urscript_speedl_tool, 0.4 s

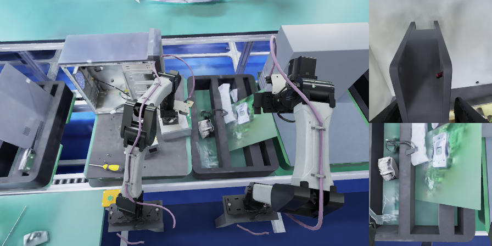R 287 579 408, -4 88 47, 100 3 5, 90. L -86 824 517, -9 100 -3, 8 -2 -100, 40. Camera 1001, 0 86 50, 100 0 0

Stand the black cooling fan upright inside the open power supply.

speedl(in_tool([0.000, 0.000, 0.000, 0.00, 0.00, 0.00]), a=5) # right
rq_move(0) # right
speedl(in_tool([0.002, 0.000, 0.000, 0.00, 0.00, 0.00]), a=5) # left
rq_move(178) # left
